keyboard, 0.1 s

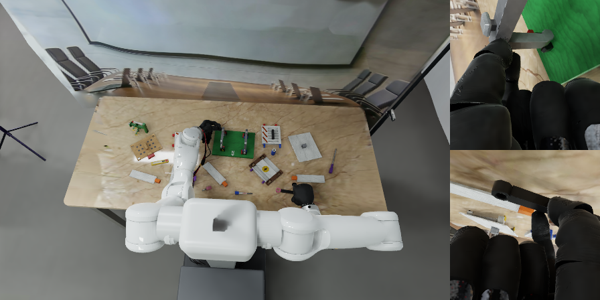R 325 1265 438, -44 81 38, -30 26 -92, 10, tips 14 -135 183, 14 -156 183, -3 -130 114, 11 -124 105, 25 -126 96. L -32 1222 794, 97 3 22, -16 76 63, 0, tips 0 152 192, -7 147 178, -25 138 99, -4 131 97, 12 130 94. Camera 1308, -1 88 47, 100 1 0

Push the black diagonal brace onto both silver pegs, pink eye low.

R> f1 x10
